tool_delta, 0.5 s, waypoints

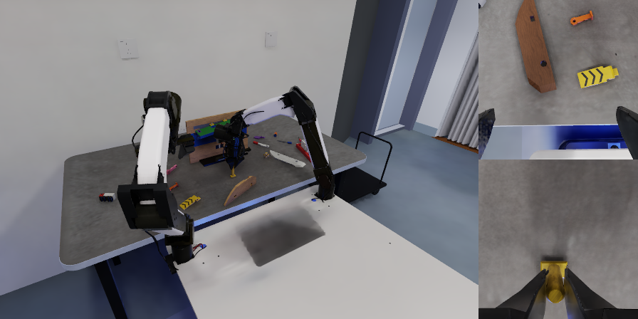R -30 616 1011, -9 97 23, 87 -3 49, 11. L -226 404 705, -25 87 43, 87 0 50, 88. Camera 666, 0 49 87, 100 0 0

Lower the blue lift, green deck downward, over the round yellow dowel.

R500500494500500500512 L508508506496502501500
